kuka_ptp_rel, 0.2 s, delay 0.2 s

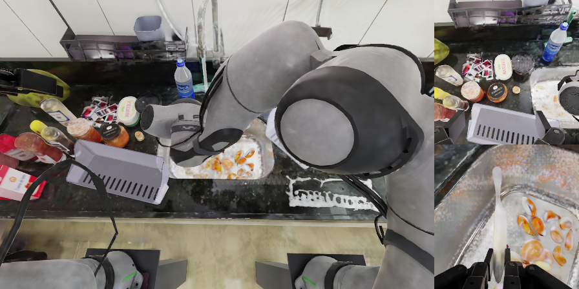R joints 26 46 22 -103 -58 118 148, 482 27 138, 27 -49 -83, -89 -45 -2, 17. L joints 4 -65 5 -161 2 126 8, 351 362 563, 51 1 -86, -3 -100 -2, 88. Camera 74 -3 863, 47 2 -88, 2 -100 -1

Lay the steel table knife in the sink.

R: PTP_REL {A1 -0.13, A2 0.87, A3 -0.40, A4 0.46, A5 0.23, A6 0.53, A7 0.32}
R: GRIP(0.1)
